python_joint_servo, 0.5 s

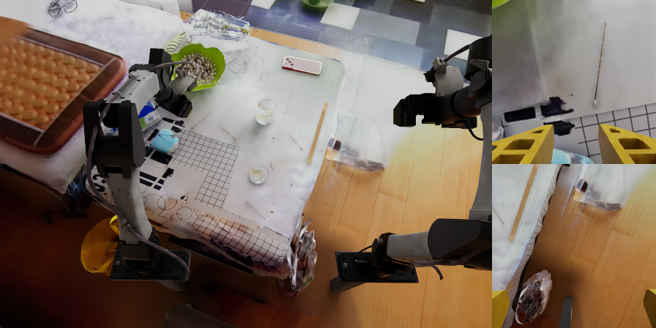R joints -14 78 99 -84 -6 -11, 274 -358 320, 46 1 -89, -1 -100 -1, 94. L joints -2 119 97 -47 9 28, 483 268 101, 35 -17 -92, -52 -86 -4, 29. Camera -159 45 849, 50 1 -87, 1 -100 0
right.servo_j([-0.236, 1.355, 1.719, -1.474, -0.103, -0.195])
right.gripper.move(0.094)
left.servo_j([-0.038, 2.081, 1.690, -0.814, 0.162, 0.487])
left.gripper.move(0.029)

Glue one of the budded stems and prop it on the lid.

left.servo_j([-0.078, 2.158, 1.688, -0.727, 0.190, 0.552])
left.gripper.move(0.028)
